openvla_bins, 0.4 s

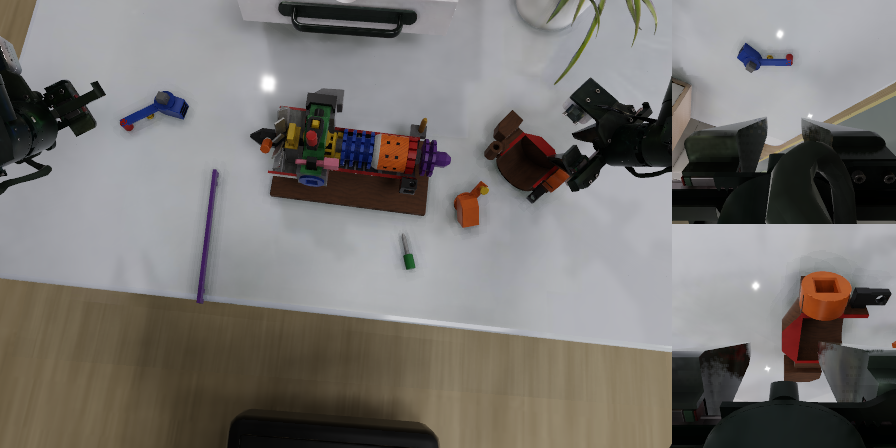R 362 -119 748, -34 -13 93, -74 65 -18, 56. L -346 -137 613, -10 -34 94, -91 42 5, 35. Camera 773, 0 -24 -97

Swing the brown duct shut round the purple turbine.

128 128 128 128 127 128 170 128 128 128 128 128 128 108
